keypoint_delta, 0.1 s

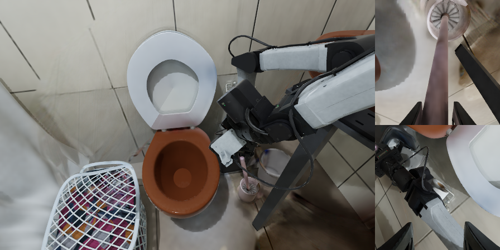R 121 415 390, -7 70 72, -72 -53 45, 45. L 229 787 522, 10 96 -25, 90 -19 -39, 27. Camera 1122, -3 72 69, 100 4 0

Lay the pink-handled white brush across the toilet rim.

R500500500497498502503503498 L505497504503500506511500502
